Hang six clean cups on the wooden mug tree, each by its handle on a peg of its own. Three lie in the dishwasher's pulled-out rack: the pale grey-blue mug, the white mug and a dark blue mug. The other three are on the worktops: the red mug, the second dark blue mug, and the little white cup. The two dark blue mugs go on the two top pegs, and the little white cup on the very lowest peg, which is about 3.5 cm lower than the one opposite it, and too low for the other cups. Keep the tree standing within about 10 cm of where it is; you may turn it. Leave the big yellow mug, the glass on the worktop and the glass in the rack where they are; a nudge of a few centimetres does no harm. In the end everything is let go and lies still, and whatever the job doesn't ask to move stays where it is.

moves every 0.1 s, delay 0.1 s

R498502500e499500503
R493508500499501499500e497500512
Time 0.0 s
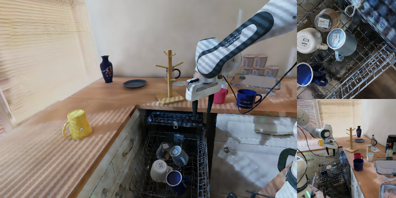C524 R560605423500600498584501554078e622484339

R485518500499502497500e492500525
R478528502500503495500e485502536
R474536501500504494500e477505542
R473543500501504493500e468508542
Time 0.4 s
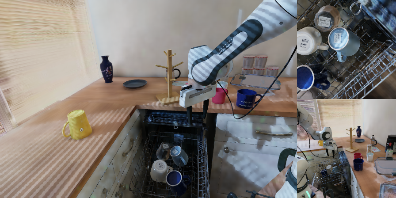C524 R551618422507600496586495550078e613486352

R473550499503504491500e459513540
R474555497506504490500e450518534
R475556496509503489500e444523524
R478555497512502489500e438527512
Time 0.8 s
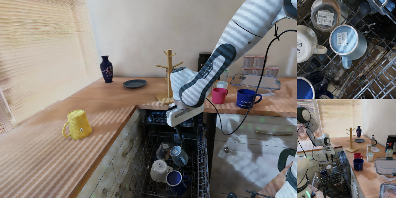C524 R542637419519598502587482545078e597493363

R481555499513500490500e437531504
R486546503513499492500e446530495
R489535505513498494500e456527489
R489528503512497495500e463524485
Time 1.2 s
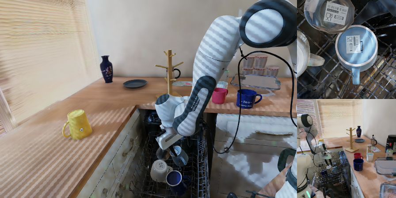C524 R535658418532593520583463541078e576503363

R492519503510498497500e473518486
R495509505506499499500e486510491
R498502503e496503497
R501499502
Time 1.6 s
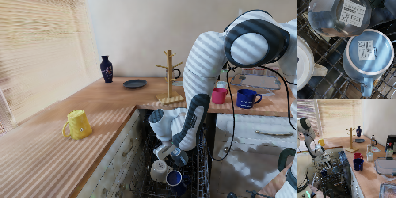C524 R533664419533590529581457539078e567509359

R500499501
hold
hold
R500499500500499500460
R500500500500499500460
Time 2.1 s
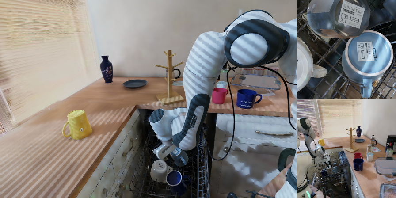C524 R533663419533590529581457539064e567509359

R500500500500500500463
R500500500501500500482
R500500500500500500494
hold
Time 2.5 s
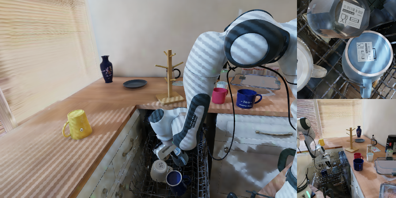C524 R533663419533589530581457540028e567509359

hold
hold
R501504501497502499500
R503508502493504497500
R504512506491505496500
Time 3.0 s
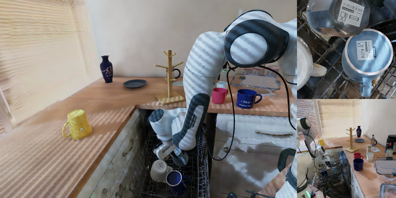C524 R534665419536590525581457539028e567511361

R502513506490505496500
R503513503490505496500
R502512503490505496500
R505516504493503497500
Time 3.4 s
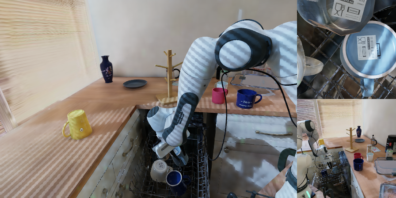C524 R536669421542590509582458539028e565516368

R508521503497502498500
R510524500
R509524500
R506514502500500501471
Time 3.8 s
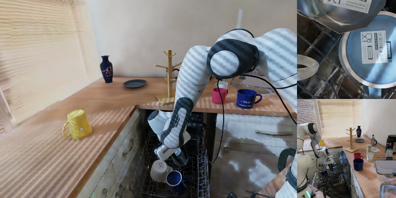C524 R540678422544590506582457539028e562521372

R502505502500500500471
R499498500500500500485
R499498500500500500487
R500499500500500500487
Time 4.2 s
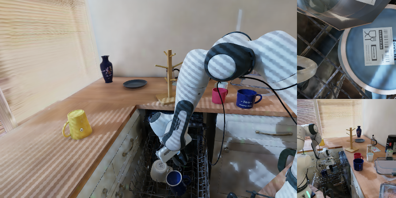C524 R540680422544590506582458539013e562522373

R500499501500500500487
R500489499
R499479497
R499470494
R498470495
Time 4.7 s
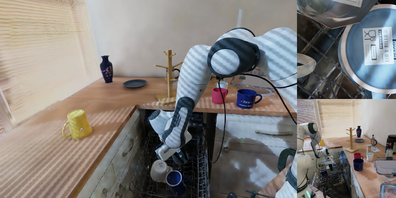C524 R540673421543590506582458539013e565518371

R499470494
R500469494
R500462492
R499457491
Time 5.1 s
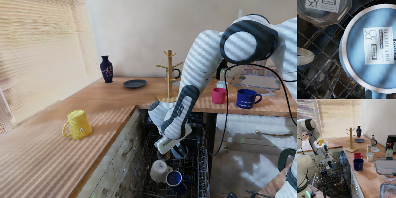C524 R539659419543590506582458539013e571509367

R500473494
R501492499
R502507502
R500504502
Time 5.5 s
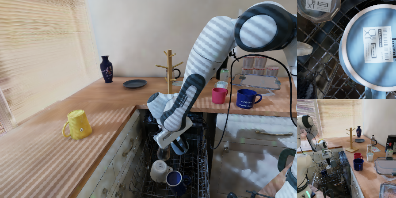C524 R540653417544590506582458539013e576504365

R499497501
R500497500
hold
hold
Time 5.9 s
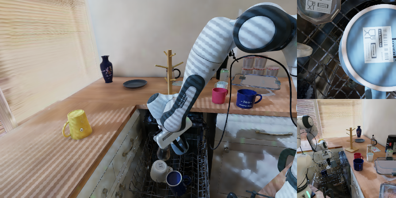C524 R539652417544590506582458539013e576504365

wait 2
R500492496498505501490
R500484492495509503490
R498477491491513504490
R497477492490515505490
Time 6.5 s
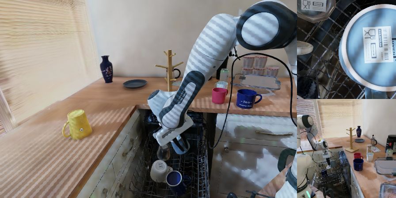C524 R539647415541591496587462531013e579502365

R496482493489516505490
R494482494490516505490
R494481497490516505490
R494480499490515505490
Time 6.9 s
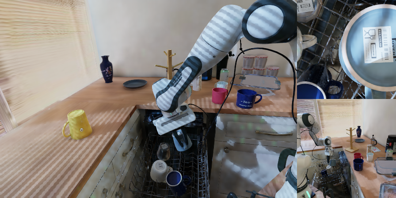C524 R537640414531592475595472513013e584500368

R495481501489515505490
R494481502489516505490
R494480503489516506490
R495479504490515506490
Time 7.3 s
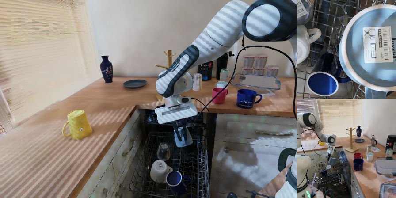C524 R535632415516588455597479493013e587499371

R496479506490515506490
R496478507490516506490
R497478508489516506490
R498478509489515506490
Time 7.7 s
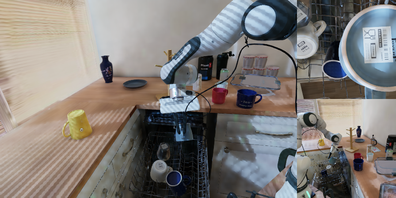C524 R535624418497581442595484473013e591499375

R497478512490515506490
R498479514490516506490
R499480515490516506490
R501480517490516506490
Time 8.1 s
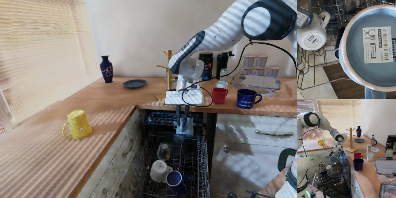C524 R535615423477571434587485453013e595500379

R501479520490515506490
R501478521490515507490
R502478524490516507490
R503478525491516507490
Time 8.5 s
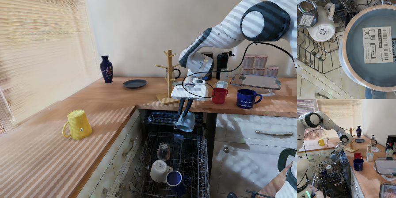C524 R536607433455559433575484436013e598501383

R504476527491515508490
R503474528491516508490
R503471532491516508490
R502469534491516507490
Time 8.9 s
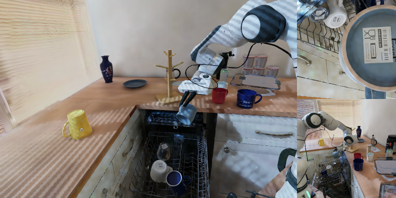C524 R539597445435545439560481422013e603502387

R501465537491515507490
R501464539492516508490
R501462542492516508490
R502462543492516508490
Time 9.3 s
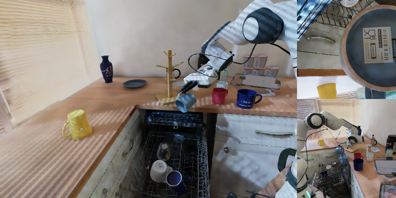C524 R540583461418532452542475412013e606503390

R500468540494513507490
R500474536495511506490
R498485524497506504490
R497491515499503503490
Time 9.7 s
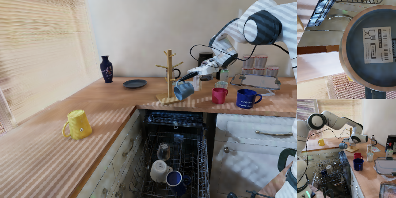C524 R540573475409523464529471409013e608505392

R497495510
R498495510499502502490
R499495509
R499495508499502502490
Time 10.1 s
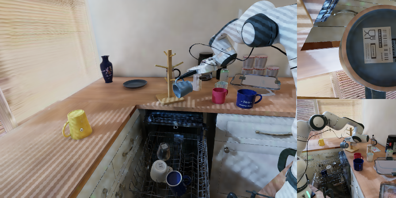C524 R539572478409522465528471409013e608506394

R498494508
R498495508
R499496505
R499497503
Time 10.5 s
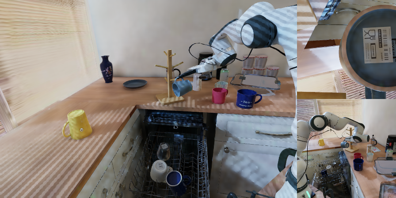C524 R539572481408521466527470408013e608507395

R500496501
R500496502
R500496501
R499496501
R499498501
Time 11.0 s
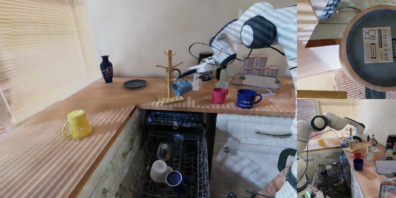C524 R539571481408521466527470408013e608507395

hold
hold
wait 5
R499501503
R497502507
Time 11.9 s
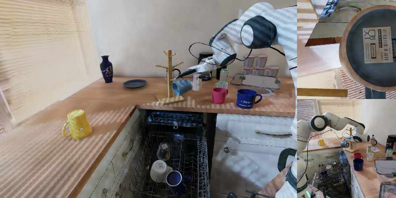C524 R538571482408520467527471408013e608509397

R496504512
R495504514
R496504515
R496504514
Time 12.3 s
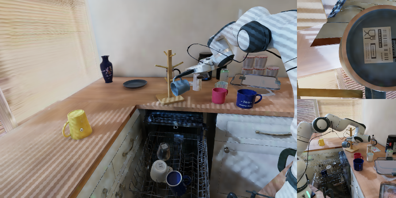C524 R537573487408520467527471408013e607512400

R496504514
R496504513
R498502509
R498502507
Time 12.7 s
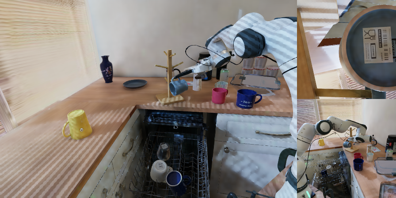C524 R535574492408520466527470408013e606517404

R498501507
R497502508
R498502507
R499503505
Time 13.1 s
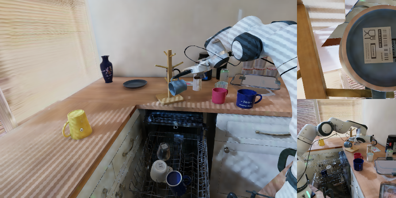C524 R534575494408520466527470408013e606520406

R499504505
R499504504
R499502502
hold
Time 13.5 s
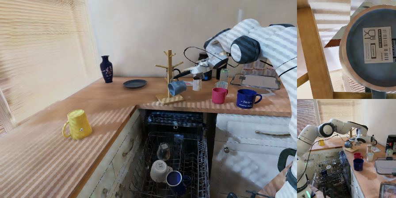C524 R534577496408520466527470408013e606522407

hold
hold
R500499500500500499519
R500500500500500499519
